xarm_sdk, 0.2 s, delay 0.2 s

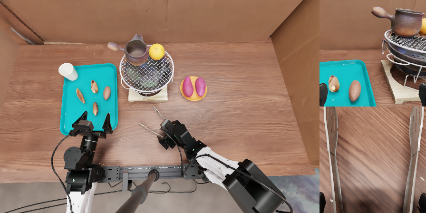R 197 -72 28, 47 52 -71, 74 -67 0, 93. L 242 219 205, 99 -15 -6, -14 -99 5, 93. Camera 66 -30 849, 31 -2 -95, -3 -100 1
right.set_servo_cartesian([197.2, -72.0, 28.0, -179.9, -44.8, 47.9])
right.set_gripper_position(850)
left.set_servo_cartesian([242.2, 218.8, 205.4, 137.5, -85.5, 34.1])
left.set_gripper_position(850)

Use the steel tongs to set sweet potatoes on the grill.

right.set_servo_cartesian([189.0, -80.6, 17.7, -179.8, -43.4, 47.4])
left.set_servo_cartesian([242.2, 218.8, 205.5, 137.5, -85.5, 34.1])
